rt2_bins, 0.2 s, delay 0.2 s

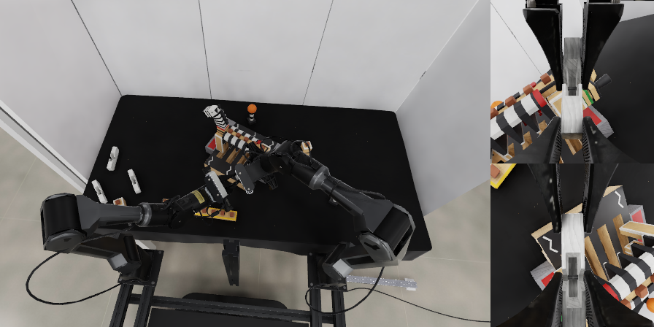R 242 -47 191, 31 33 -89, 73 51 45, 16. L 219 2 173, 64 -73 -23, -74 -51 -44, 16. Camera -158 -24 922, 50 0 -87, 3 -100 2

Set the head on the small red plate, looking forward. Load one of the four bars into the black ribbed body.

0 128 128 128 128 128 128 255 129 129 127 128 129 128 177
